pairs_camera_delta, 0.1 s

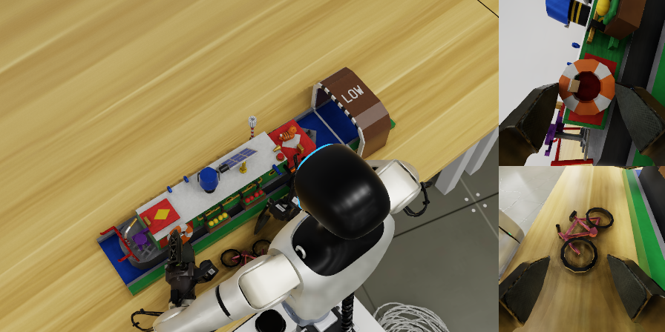R 42 161 1646, -57 81 16, -72 -58 37, 63. L -141 154 1579, -7 -87 49, 32 45 83, 55. Camera 1554, 0 -47 -88

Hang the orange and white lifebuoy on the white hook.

R: position x=-5 y=+8 z=+2 rotation rx=-0.1 ry=+0.3 rz=+0.0 grip=-1 | L: position x=+0 y=+0 z=+0 grip=-10
